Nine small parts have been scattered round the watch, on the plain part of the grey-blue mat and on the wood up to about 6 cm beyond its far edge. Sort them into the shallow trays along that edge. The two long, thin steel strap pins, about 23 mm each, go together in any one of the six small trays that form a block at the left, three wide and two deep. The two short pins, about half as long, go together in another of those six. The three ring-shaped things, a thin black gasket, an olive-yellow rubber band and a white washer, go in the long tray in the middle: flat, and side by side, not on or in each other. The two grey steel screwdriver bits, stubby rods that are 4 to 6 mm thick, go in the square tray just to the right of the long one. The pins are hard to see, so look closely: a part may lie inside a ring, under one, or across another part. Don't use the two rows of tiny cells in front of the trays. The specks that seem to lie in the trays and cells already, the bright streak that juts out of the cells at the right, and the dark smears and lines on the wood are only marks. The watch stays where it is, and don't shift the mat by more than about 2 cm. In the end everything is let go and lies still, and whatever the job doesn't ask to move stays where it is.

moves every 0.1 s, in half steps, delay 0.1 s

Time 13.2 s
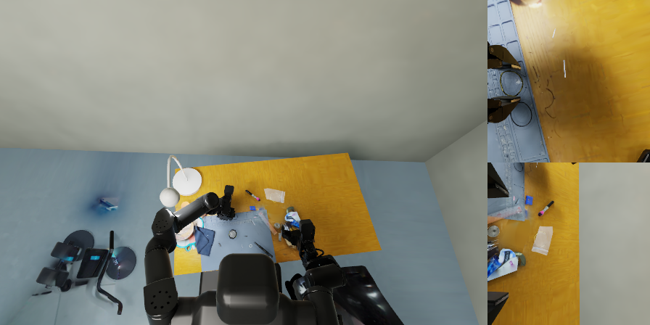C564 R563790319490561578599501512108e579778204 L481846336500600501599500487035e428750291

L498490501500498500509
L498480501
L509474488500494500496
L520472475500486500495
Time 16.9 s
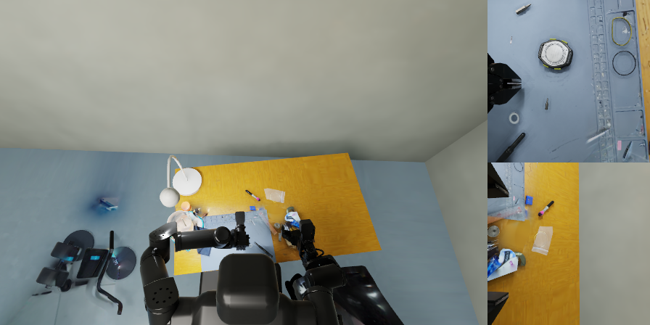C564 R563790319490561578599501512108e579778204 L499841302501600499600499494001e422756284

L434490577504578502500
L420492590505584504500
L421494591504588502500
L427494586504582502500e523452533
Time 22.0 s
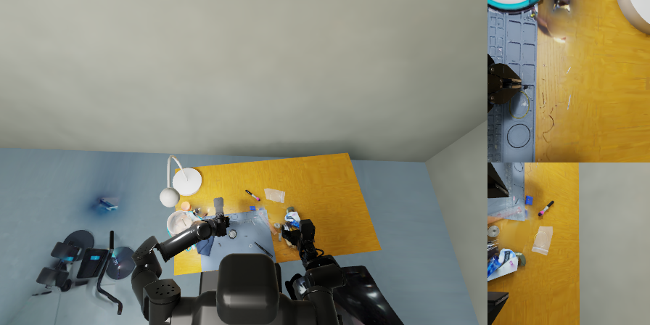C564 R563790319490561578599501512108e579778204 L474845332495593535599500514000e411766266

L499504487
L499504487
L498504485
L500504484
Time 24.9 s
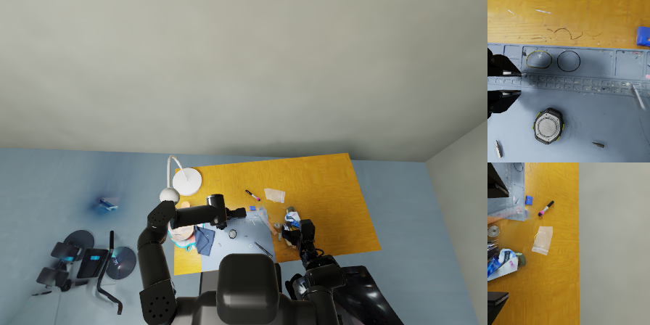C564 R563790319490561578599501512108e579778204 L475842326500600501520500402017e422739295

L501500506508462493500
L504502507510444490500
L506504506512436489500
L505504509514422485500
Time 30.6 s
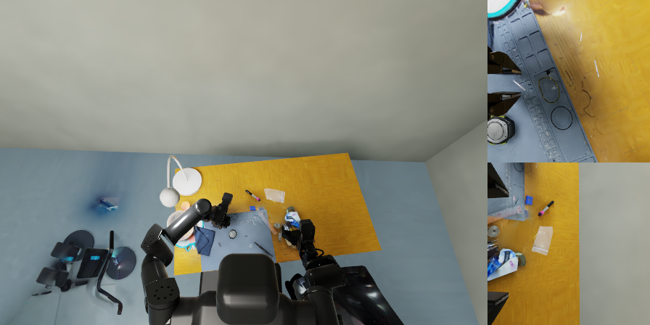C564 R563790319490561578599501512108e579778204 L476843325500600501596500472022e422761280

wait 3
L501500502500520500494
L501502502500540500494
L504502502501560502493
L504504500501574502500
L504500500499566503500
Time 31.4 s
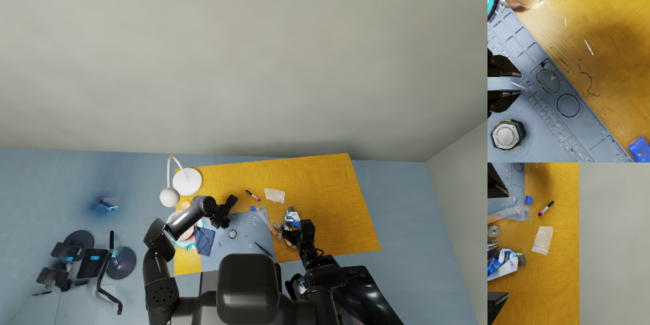C564 R563790319490561578599501512108e579778204 L476844325501600501577500436014e424756285

L504498500499554503500e502448540
L502504499501532502500e498458529
L492508502502512503500
L493514500
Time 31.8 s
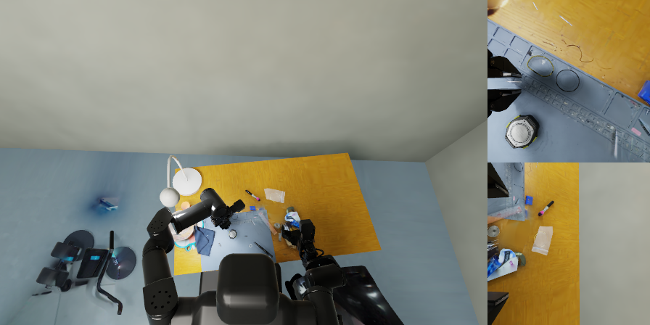C564 R563790319490561578599501512108e579778204 L477844325501600501559500419014e425750290

L497518499
L499514498
L498512497e501490506
L501508497500500500486e501488509
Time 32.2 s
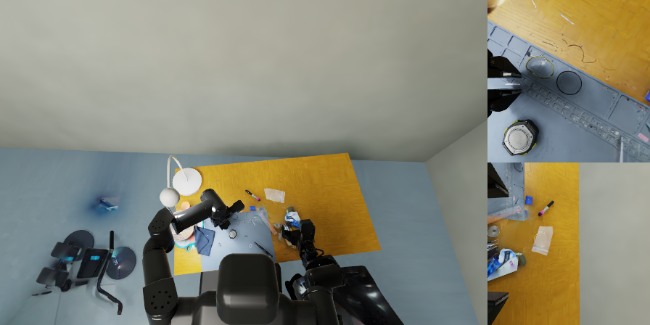C564 R563790319490561578599501512108e579778204 L477846326500600501559500420014e426749291

L501506497500500500486
L502506492499500498494
L501506490
L501506490
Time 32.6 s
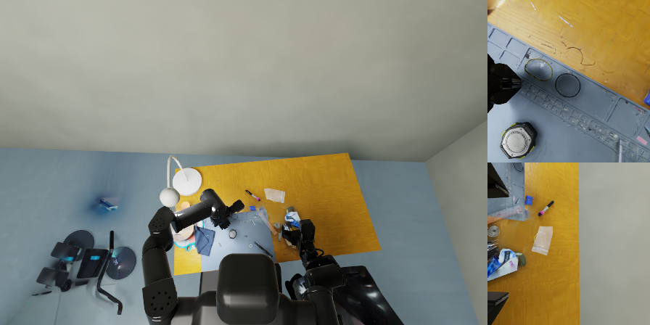C564 R563790319490561578599501512108e579778204 L477846327501600502560501420000e425748292

L501506490
L502496492
L502484492
L487468510498528501500
L473456538503556501500
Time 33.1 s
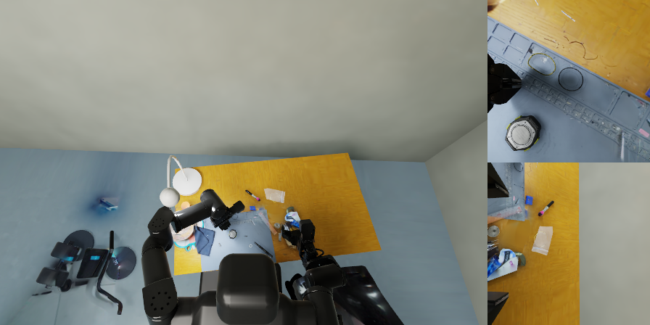C564 R563790319490561578599501512108e579778204 L477845325501600500556499417000e425746292

L466486545504568502500
L461526541502570503500
L468532516500540504500
L480518505500510504500
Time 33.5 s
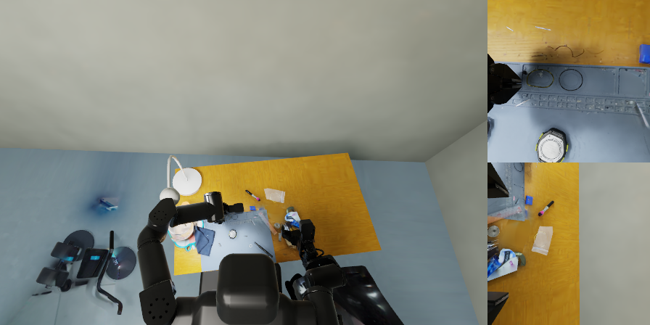C564 R563790319490561578599501512108e579778204 L471845333501600500514500401000e424735297

L498506504
hold
hold
hold
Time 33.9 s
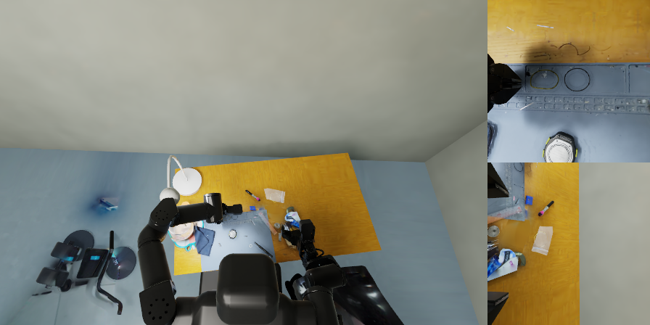C564 R563790319490561578599501512108e579778204 L471846333501600500514500401000e424735297

L498492501
L498482501
L509486488500470500514
L523496471500442500509
L534502462500434496509
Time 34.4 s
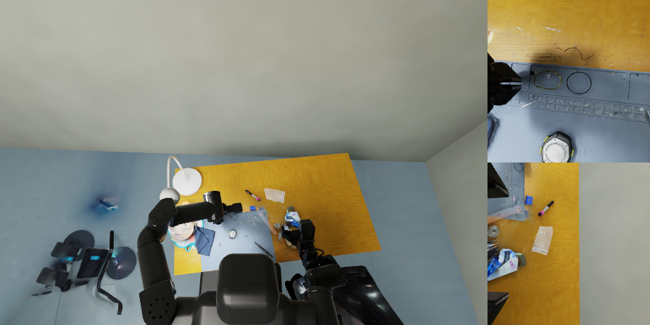C564 R563790319490561578599501512108e579778204 L472844330499600501533502406009e424739295

L534502462500432496500
L520506479498458497500
L509514492498486497500
L504510502
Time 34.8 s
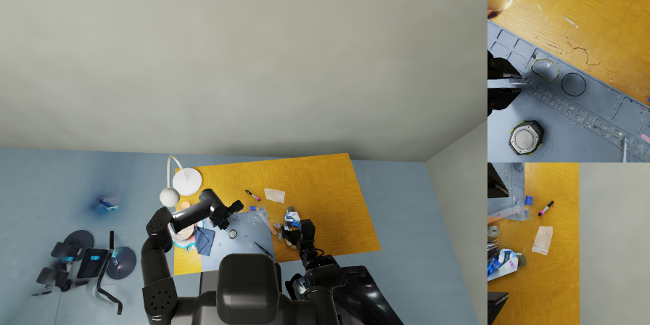C564 R563790319490561578599501512108e579778204 L476845325500600501560500420011e424748291

L501510502e505490509
L501508502e503486510
L494506506
L496504505
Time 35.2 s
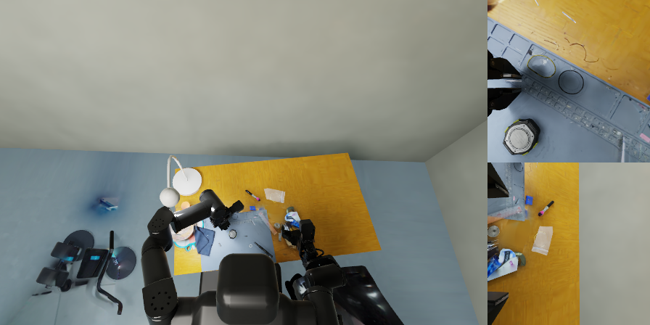C564 R563790319490561578599501512108e579778204 L477847325501600500560499420011e425748291

L496504505
L496504505
L496504505
L496504505
L496504505
L496504505
L496504505
L496504505
L496502505
L496502505501500502489
L496502505501500502489
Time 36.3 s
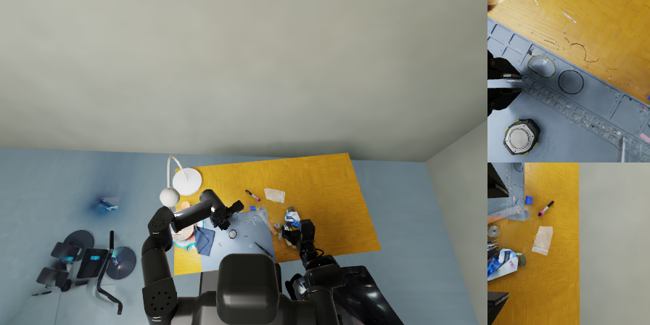C564 R563790319490561578599501512108e579778204 L476847326500600501560500420005e425747291

hold
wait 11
L501498497
L501494497
L501488497
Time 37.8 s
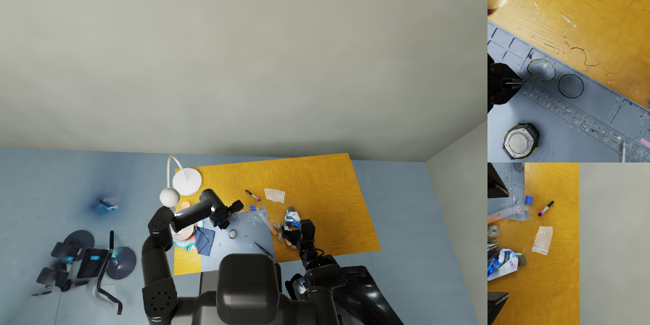C564 R563790319490561578599501512108e579778204 L476846325500600500560500420001e425747292

L498484501
L494486513502516499500
L489490520502532499500e497456523
L477492529501548502500e498442529
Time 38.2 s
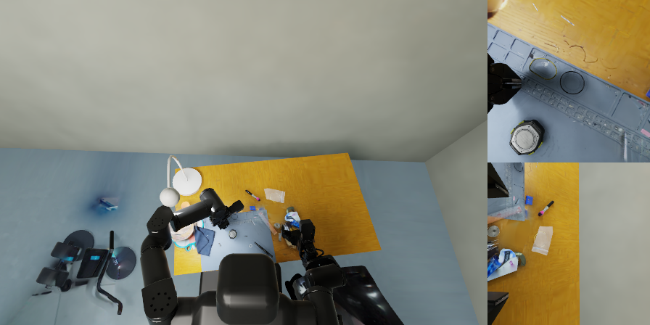C564 R563790319490561578599501512108e579778204 L476845327502600500551499414001e424743293

L465496539502558503500
L473500529501552502500
L477504520501542502500
L487508510501522502500
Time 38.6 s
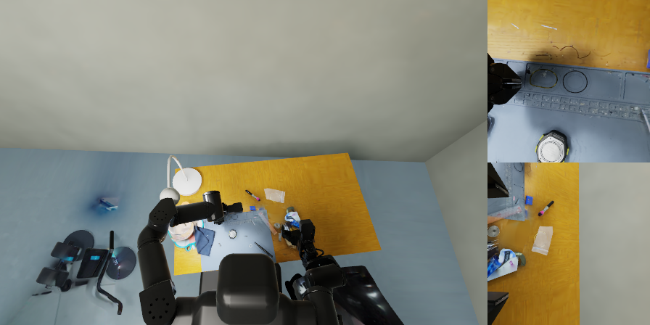C564 R563790319490561578599501512108e579778204 L471845333502600500516500401001e424735297

L493510504501506502500
L501506502
hold
hold
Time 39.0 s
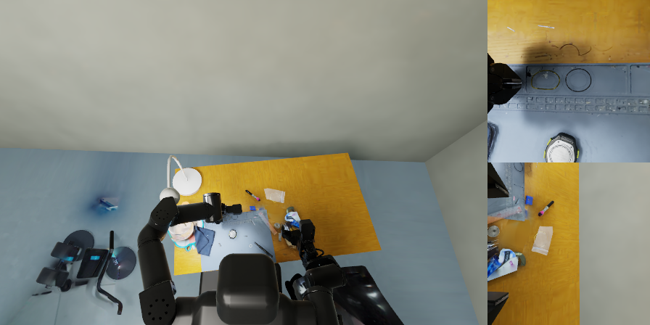C564 R563790319490561578599501512108e579778204 L470846333501600500513500401001e424734297

hold
hold
L497500499
L496500498
L496500498
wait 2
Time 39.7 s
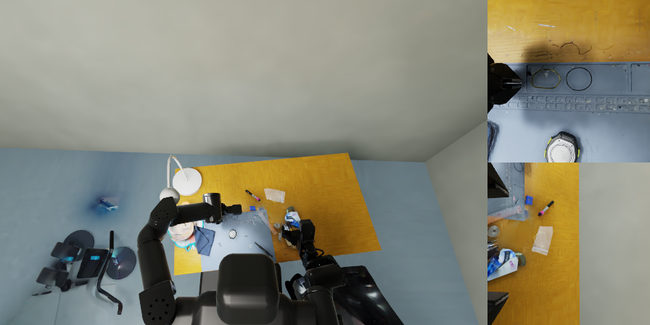C564 R563790319490561578599501512108e579778204 L470846333501600500513500401001e424734297

hold
L498500501500500500514
L498500501500500500508
L500500500500500500505
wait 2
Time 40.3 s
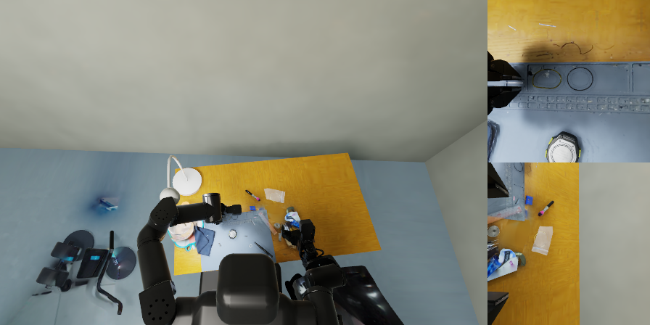C564 R563790319490561578599501512108e579778204 L470846333501600500513500401006e424734297

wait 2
L501490502
L501482502
L506474487500504500500
L514472471500506500500
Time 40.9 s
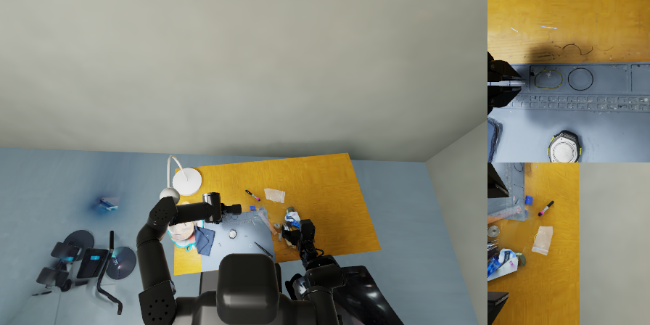C564 R563790319490561578599501512108e579778204 L470844333500600500513500401006e423733298

L528478445500512500505
L537486424500514500505
L548492399499518498508
L550496386499518498506
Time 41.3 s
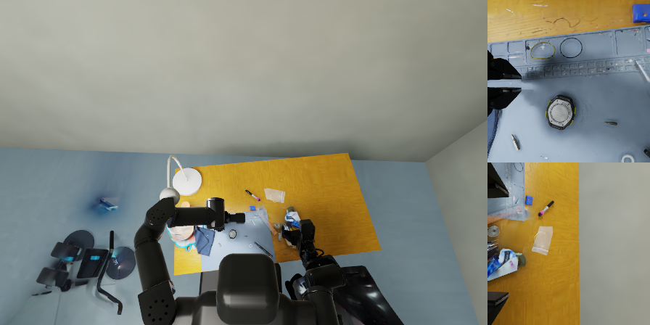C564 R563790319490561578599501512108e579778204 L476840318500600502503502400012e422733297

L549502392496518498500e505542485
L546504402496516498500e514544488
L536510426499512498500
L527514446499512498500
